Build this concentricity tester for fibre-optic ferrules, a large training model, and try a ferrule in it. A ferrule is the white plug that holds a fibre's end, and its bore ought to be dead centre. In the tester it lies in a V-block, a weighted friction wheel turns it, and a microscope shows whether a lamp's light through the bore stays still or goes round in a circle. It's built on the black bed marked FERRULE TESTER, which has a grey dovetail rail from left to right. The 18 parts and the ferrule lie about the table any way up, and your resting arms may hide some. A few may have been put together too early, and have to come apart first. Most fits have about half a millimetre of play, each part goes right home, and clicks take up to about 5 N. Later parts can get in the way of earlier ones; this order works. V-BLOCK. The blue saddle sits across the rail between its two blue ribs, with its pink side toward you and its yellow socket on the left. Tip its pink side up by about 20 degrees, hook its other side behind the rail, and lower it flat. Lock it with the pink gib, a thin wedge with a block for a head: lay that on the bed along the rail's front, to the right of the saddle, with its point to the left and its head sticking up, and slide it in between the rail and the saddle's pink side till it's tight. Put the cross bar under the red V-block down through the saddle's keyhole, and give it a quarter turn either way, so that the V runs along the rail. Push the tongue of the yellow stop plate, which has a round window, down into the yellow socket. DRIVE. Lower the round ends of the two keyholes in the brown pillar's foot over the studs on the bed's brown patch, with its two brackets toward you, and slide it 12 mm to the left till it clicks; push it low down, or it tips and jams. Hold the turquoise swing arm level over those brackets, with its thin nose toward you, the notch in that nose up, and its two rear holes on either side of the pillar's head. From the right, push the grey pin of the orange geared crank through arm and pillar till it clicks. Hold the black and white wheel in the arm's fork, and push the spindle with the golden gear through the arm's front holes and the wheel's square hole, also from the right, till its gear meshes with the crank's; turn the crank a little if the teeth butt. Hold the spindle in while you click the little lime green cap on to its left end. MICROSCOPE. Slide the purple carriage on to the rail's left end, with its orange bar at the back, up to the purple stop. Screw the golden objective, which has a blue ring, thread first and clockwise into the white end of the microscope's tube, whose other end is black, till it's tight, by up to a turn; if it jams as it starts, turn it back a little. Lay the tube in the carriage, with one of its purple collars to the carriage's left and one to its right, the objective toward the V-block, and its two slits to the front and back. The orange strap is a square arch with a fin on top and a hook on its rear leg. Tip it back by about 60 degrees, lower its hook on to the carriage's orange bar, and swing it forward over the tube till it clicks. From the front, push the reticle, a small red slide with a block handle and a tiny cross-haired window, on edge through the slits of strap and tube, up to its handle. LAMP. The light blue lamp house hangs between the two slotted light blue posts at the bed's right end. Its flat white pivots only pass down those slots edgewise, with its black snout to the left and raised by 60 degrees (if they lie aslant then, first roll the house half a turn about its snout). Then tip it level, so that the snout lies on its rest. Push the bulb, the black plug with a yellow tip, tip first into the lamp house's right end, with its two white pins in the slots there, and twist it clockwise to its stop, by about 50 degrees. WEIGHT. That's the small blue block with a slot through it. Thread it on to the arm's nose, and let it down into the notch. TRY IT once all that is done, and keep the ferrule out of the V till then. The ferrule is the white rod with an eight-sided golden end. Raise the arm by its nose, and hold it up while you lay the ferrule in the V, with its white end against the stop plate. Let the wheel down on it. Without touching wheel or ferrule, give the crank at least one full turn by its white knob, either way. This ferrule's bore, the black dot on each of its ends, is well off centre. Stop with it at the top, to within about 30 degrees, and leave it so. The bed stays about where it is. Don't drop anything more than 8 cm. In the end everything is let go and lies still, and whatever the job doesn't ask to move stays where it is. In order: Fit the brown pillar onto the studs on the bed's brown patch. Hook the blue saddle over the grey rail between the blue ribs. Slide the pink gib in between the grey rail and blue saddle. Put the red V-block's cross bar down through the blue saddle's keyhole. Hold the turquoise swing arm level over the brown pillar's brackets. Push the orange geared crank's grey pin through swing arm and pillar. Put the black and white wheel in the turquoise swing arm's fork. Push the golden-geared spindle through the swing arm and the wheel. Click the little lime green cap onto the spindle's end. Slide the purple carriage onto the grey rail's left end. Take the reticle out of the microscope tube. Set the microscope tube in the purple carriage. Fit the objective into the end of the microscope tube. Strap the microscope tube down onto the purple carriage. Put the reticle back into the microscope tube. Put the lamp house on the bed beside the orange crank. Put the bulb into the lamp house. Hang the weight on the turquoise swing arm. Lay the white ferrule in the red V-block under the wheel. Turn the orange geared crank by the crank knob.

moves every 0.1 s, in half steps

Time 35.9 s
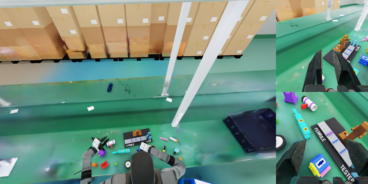C549 R500752320424552539535482592067e573734283 L442727328558523578581499441017e429715248

R520506472489460483500
R526506473489462483500
R532502474487462482500
R536498476484464483500
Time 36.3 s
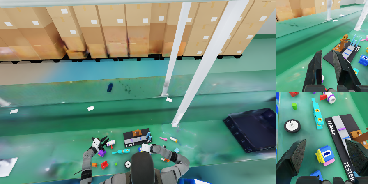C549 R504753313424563515509486599067e578726286 L442727328558523578581499441017e429715248

R539496482481464485500
R542498486479464489500
R539516516483466493500
R536534542488470498500
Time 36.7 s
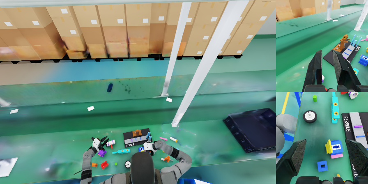C549 R510754310427567488484500599067e580721289 L442727328558523578581499441017e429715248

R529552556496478498500
R526560553502486496500
R519540537505494496500
R517536532506496494500
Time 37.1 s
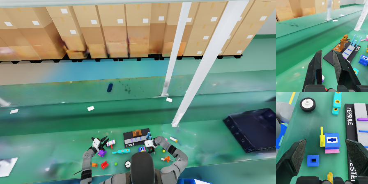C549 R513763316429568480475502597067e576724291 L442727328558523578581499441017e429715248

R514534528507496495500
R511530526506498497500
R513524523505498496500
R510520519505498496500
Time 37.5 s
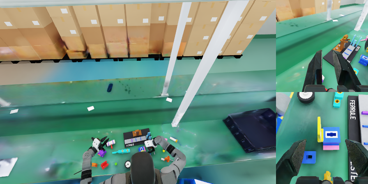C549 R514769317432570478471502596067e573726292 L442727328558523578581499441017e429715248

R509518521505498496500
R508516518505500496500
R508510518
R501502514
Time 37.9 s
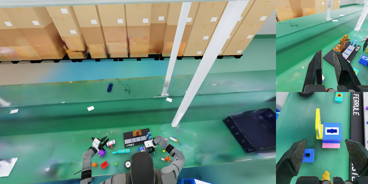C549 R514772318434572477469502595067e572727293 L442727328558523578581499441017e429715248

R497496514
R492494514
R490494515
R488494514
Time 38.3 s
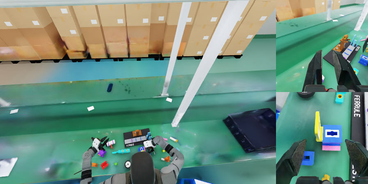C549 R512773317435572476468502595067e571728294 L442727328558523578581499441017e429715248

R494494515
R499494515
R503494515
R503494515
R503492515
R503492515
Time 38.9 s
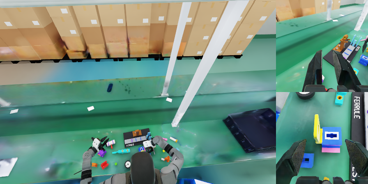C549 R512772317434572476468502595067e570728294 L442727328558523578581499441017e429715248

R501494514
R503496511
R503498506
hold
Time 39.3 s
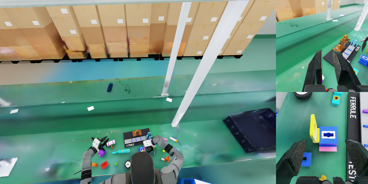C549 R512772319434572478470501595067e570728294 L442727328558523578581499441017e429715248

hold
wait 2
R494512499
R486522497502502501500
R480528494
